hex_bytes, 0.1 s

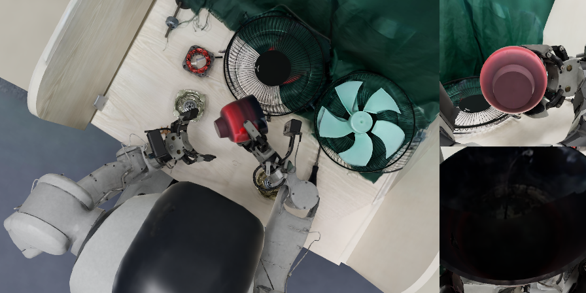R 58 1234 113, -62 -2 78, -12 99 -6, 109. L -34 1195 90, 84 -42 34, 36 -3 -93, 120. Camera 1387, 0 100 4, 100 0 0

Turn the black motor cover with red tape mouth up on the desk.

7F18147F07C28107236C5800800800800800800000
